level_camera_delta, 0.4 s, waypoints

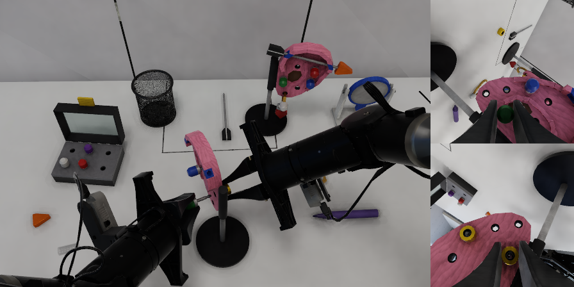R 17 492 299, -79 62 4, 35 50 -79, 16. L -49 490 268, 42 46 78, -26 -76 59, 15. Camera 623, -1 78 62, 100 1 0

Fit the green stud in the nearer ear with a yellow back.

R494499498500500500484 L503498501500501500485
